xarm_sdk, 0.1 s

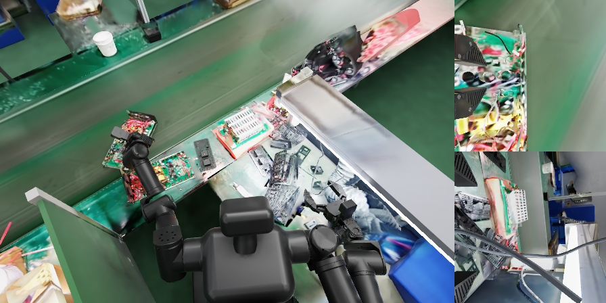R 265 -334 235, 93 27 -26, 27 -96 -4, 108. L 619 552 78, 23 57 -79, 94 -35 2, 30. Camera -132 48 1278, 49 -2 -87, -9 -100 -2
right.set_servo_cartesian([265.1, -334.2, 234.6, -171.6, -74.6, 7.5])
right.set_gripper_position(850)
left.set_servo_cartesian([619.2, 552.3, 77.6, 178.3, -37.7, 70.8])
left.set_gripper_position(239)

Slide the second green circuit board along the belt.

left.set_servo_cartesian([620.2, 554.6, 71.7, 178.3, -37.7, 70.7])
left.set_gripper_position(230)
